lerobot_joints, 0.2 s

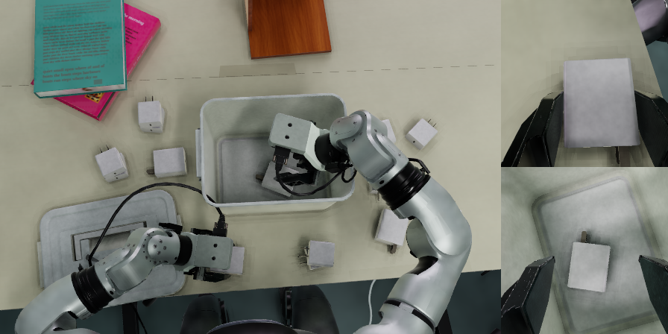R joints -81 -54 54 11 42 50 56, 321 -61 104, 12 58 -81, 96 -28 -6, 63. L joints -38 61 -48 -36 -23 33 -49, 168 43 18, -10 -67 -74, -98 17 -2, 50. Camera 78 7 918, 28 -1 -96, -5 -100 0
{"right_j1.pos": -80.6, "right_j2.pos": -54.1, "right_j3.pos": 54.2, "right_j4.pos": 11.2, "right_j5.pos": 41.6, "right_j6.pos": 50.0, "right_j7.pos": 56.3, "right_grip.pos": 78, "left_j1.pos": -37.7, "left_j2.pos": 61.0, "left_j3.pos": -48.0, "left_j4.pos": -36.2, "left_j5.pos": -23.5, "left_j6.pos": 32.6, "left_j7.pos": -48.7, "left_grip.pos": 61}

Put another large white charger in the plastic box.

{"right_j1.pos": -77.0, "right_j2.pos": -58.8, "right_j3.pos": 44.0, "right_j4.pos": 4.3, "right_j5.pos": 52.1, "right_j6.pos": 60.4, "right_j7.pos": 44.8, "right_grip.pos": 77, "left_j1.pos": -37.6, "left_j2.pos": 60.9, "left_j3.pos": -48.4, "left_j4.pos": -35.9, "left_j5.pos": -22.8, "left_j6.pos": 32.1, "left_j7.pos": -48.4, "left_grip.pos": 42}
